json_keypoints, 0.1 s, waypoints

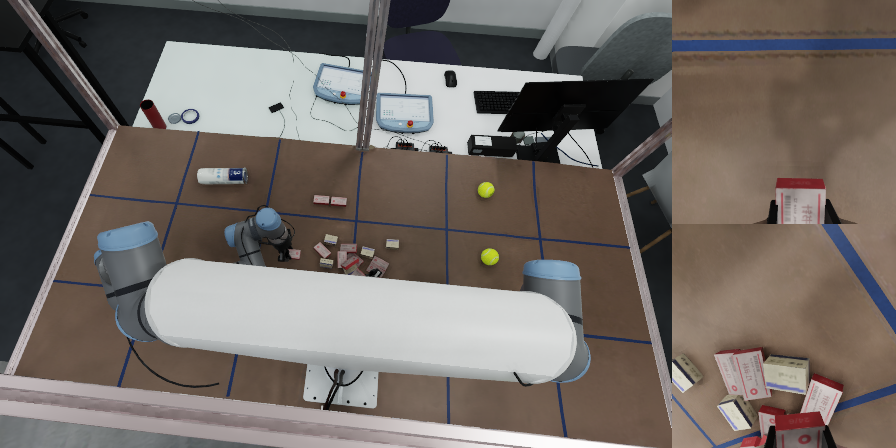R 305 -55 98, 45 11 -89, -75 59 -31, 39. L 402 251 65, 0 -15 -99, 100 -2 0, 38. Camera -162 29 1573, 43 3 -90, 9 -100 1
{"right": {"points": [251.3, -67.5, 204.0, 327.1, -72.2, 106.6, 283.5, -37.6, 88.6]}, "left": {"points": [402.8, 269.5, 183.7, 431.3, 250.9, 65.0, 373.3, 251.9, 65.1]}}

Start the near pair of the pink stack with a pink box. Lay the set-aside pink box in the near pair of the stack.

{"right": {"points": [251.1, -67.9, 205.0, 312.7, -61.5, 101.8, 297.8, -49.7, 95.6]}, "left": {"points": [403.9, 271.3, 185.1, 412.9, 252.8, 66.5, 392.9, 252.9, 66.6]}}
